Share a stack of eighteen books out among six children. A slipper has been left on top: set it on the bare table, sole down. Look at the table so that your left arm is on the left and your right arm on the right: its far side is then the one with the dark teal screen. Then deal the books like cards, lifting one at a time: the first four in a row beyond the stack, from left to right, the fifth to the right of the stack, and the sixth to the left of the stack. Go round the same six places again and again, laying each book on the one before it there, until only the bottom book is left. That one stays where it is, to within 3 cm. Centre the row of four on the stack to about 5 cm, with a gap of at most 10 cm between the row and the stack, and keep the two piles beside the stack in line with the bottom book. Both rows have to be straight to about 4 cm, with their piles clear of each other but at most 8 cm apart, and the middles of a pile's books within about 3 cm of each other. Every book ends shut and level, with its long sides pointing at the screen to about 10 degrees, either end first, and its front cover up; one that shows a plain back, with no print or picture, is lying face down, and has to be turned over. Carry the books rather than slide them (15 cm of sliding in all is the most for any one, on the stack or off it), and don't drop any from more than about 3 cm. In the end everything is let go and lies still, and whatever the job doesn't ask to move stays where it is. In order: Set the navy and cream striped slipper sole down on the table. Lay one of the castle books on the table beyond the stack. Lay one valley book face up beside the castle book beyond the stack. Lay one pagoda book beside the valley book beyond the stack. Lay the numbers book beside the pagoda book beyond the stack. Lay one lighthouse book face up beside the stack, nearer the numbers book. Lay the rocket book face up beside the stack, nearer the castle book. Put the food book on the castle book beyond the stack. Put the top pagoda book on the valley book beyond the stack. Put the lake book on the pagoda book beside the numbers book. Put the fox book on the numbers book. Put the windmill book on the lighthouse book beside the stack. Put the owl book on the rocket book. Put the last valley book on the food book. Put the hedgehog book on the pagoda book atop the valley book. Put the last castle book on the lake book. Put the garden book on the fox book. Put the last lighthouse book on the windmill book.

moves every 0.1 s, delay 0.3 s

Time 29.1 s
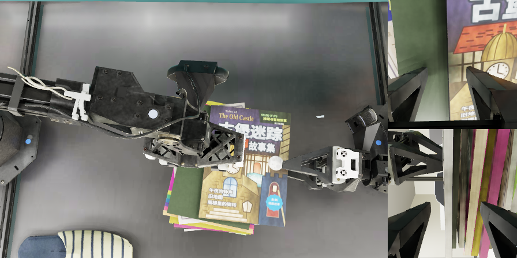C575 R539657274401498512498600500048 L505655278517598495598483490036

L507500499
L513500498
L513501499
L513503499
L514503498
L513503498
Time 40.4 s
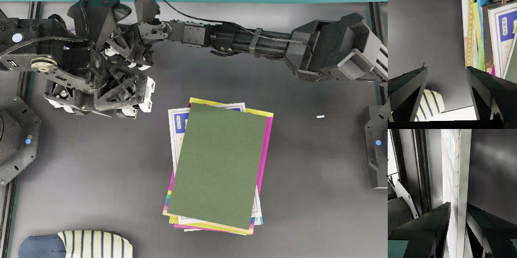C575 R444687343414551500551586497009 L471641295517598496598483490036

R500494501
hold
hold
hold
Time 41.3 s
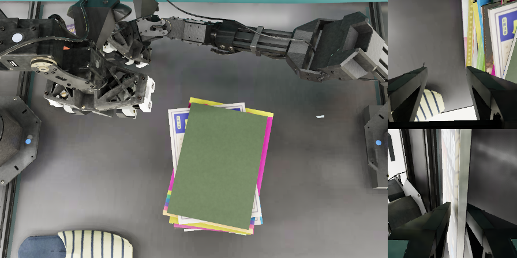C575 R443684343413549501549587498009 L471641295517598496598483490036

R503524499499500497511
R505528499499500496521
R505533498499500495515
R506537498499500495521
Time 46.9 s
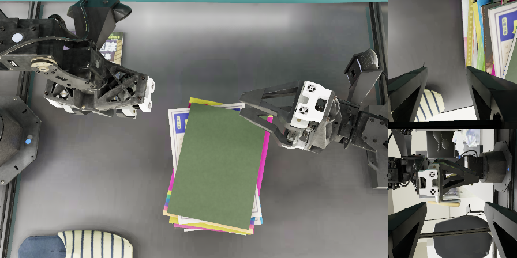C575 R521623291408511537511599496055 L471641295517598496598483490036

R518539483505498496500
R518540483506497496500 L504501498
R521544483506497497500 L508501496
R516538485507496496500 L508501496
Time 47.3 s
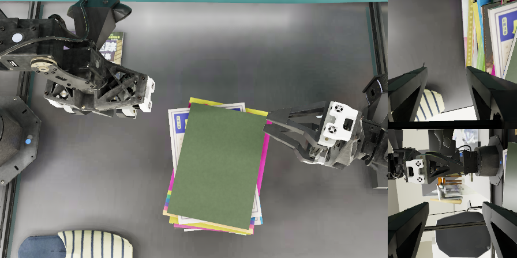C575 R530630286407510536508600494051 L471641295517598496598483490036

R515539484508495497500 L517501490500502500500
R517544482508495499500 L526502486501503500500
R513538483509495498500 L520502488501503500500
R511536482509494498500 L522502486501503499500
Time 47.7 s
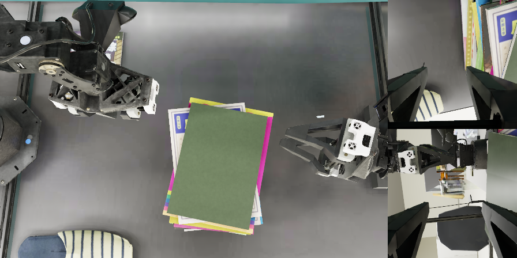C575 R538636283406507535505600493051 L473642295516599495598484490036

R511539481508494500500 L526504484501503500500
R509541478509493500500 L529507480501503500500
R507538478510492500500 L527508479500504500500
R504531486509494498500 L518505485
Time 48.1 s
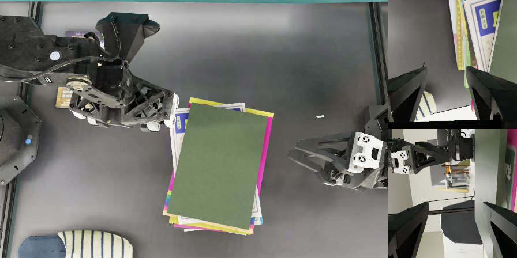C575 R542644278405502532500600493051 L480644290514599496598485487036

R500527490509495498495 L515505489
R498526492508495497495 L513506490500501499500
R497525493508495497500 L512506490
R498523496508497496500 L509503491
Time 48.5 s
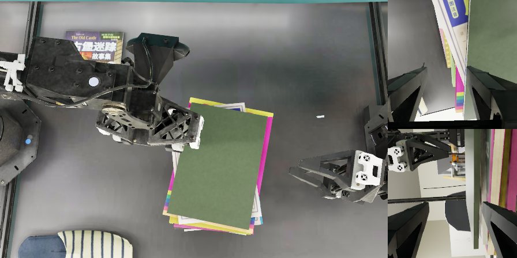C575 R544650273404497526495600494050 L488648284513599495598486483036

R497521499508498496500 L507503493
R495520500508498496500 L506503495
R493519501507498496500 L505503497501501498500
R493520501507498496500 L504504496
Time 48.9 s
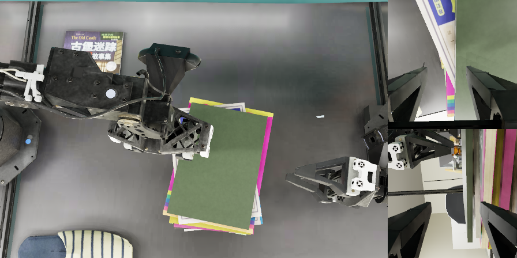C575 R543653270403495523494600494046 L491651282512599495598487482036

R493520499506498496500 L503505496
R493520499507498495500 L501507496
R496519499506498495500 L500505498
R499518499506499495500 L499502498
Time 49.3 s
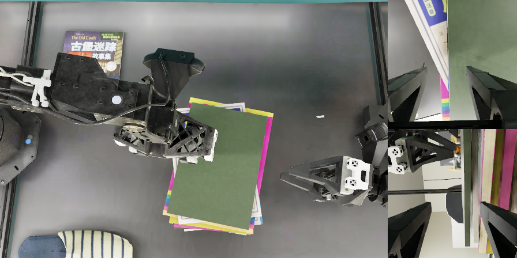C575 R541654271403494522493600495046 L493652281514599495597485482036

R501518498506499495500 L498502499
R500519499506499495500 L498500499
R501519498507498495500 L498500499
R501518498507498495500
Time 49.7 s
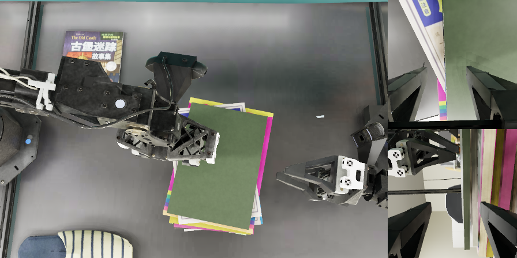C575 R539654271403494522493600495046 L494654280514599495597485481036

R502514500505499496500
R502509501503499497500
R501506500
R501504500
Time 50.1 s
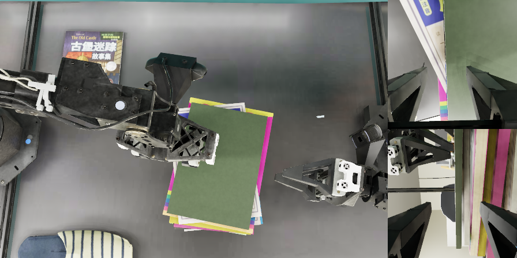C575 R539656271402496521495600498046 L494654280514599496597486481036

R501503500
hold
hold
hold
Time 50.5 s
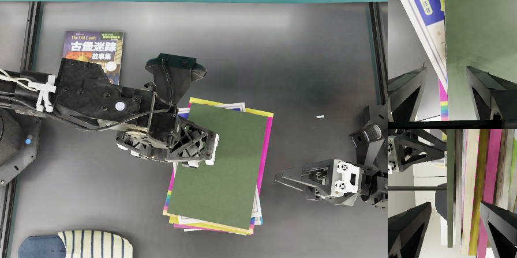C575 R539658271402497520497600500046 L494654280514599496597486481036

L500502500
L499505500
L500505500
L500504500
L500504500
L501504500
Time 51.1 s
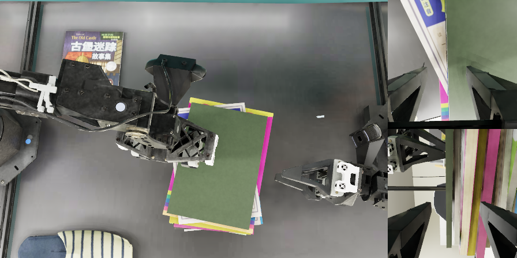C575 R539659271402498520498600500046 L493655280514599496597486481036

L501505500
L501505500
L500506500
L500507500
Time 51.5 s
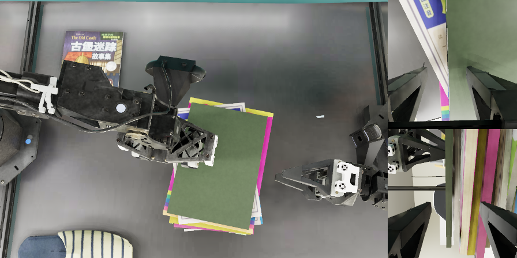C575 R539659271402498520498600500046 L493656280514599496597485481036

L500500500
L500500500500500500500
hold
hold
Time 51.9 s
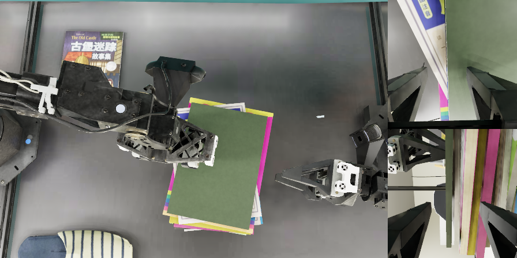C575 R539659271402498520498600500046 L494657280515599496597484481036

L507500498
L513501498
L519500496
L521500496
L527499494
L531499494
L523500494
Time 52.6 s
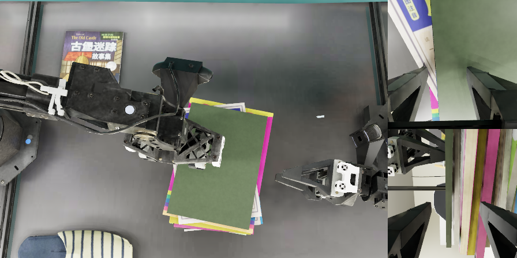C575 R539659271402498520498600500046 L497657279515599496597484482036

L521499495
L521499495
L521499495
L515499496
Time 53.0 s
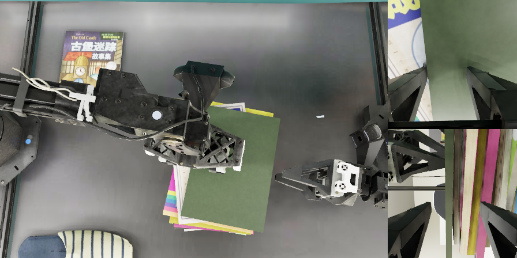C575 R539659271402498520498600500046 L505657278514599496597485482036

L513499496
L513498496
L512498497
L512498497
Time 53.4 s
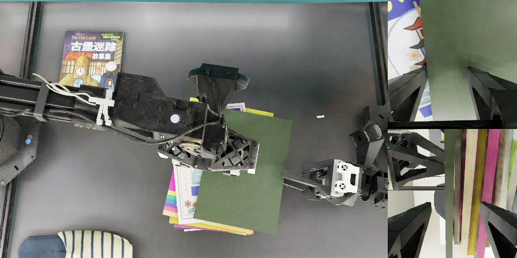C575 R539659271402498520498600500046 L510657277514599496597485482036

L512498497
L513498497
L510498497
L507498498
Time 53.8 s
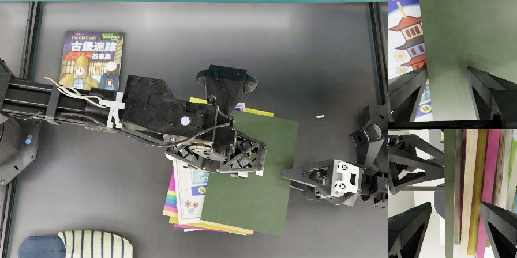C575 R539659271402498520498600500046 L513657276514599496597485482036

L504498498
L503498498
L504498499
L503500499
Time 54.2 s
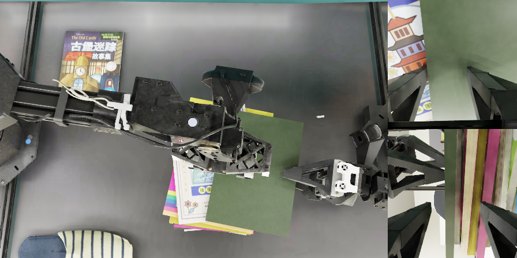C575 R539659271402498520498600500046 L515656276514599496597485482036

L502499498
hold
hold
hold
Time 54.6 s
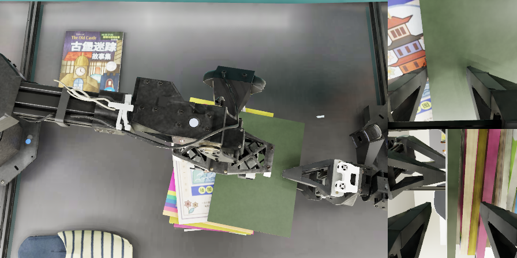C575 R539659271402498520498600500046 L515656276515599496597485482036

hold
R499499501500501501460
R500499500500500500460
R500499500500500500468
R500499500501500500488
